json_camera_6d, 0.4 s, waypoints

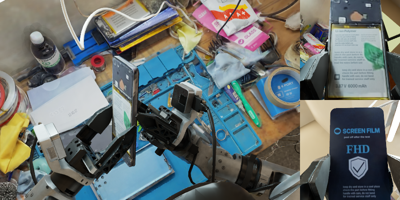R -30 11 482, -65 -45 -61, -49 -36 79, 71. L -47 31 481, 65 -75 5, 49 38 -78, 71. Camera 697, 0 -31 -95
{"right": {"position": [-0.030, 0.011, 0.482], "rotation": [0.580, -0.814, -0.014, -0.493, -0.365, 0.790], "gripper": 0.071}, "left": {"position": [-0.047, 0.031, 0.481], "rotation": [-0.575, -0.535, -0.619, 0.492, 0.379, -0.784], "gripper": 0.071}}

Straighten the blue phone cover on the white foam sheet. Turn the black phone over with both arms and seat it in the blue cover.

{"right": {"position": [-0.030, 0.010, 0.480], "rotation": [0.532, -0.837, -0.124, -0.410, -0.384, 0.827], "gripper": 0.050}, "left": {"position": [-0.045, 0.032, 0.483], "rotation": [-0.674, -0.484, -0.559, 0.405, 0.391, -0.826], "gripper": 0.050}}
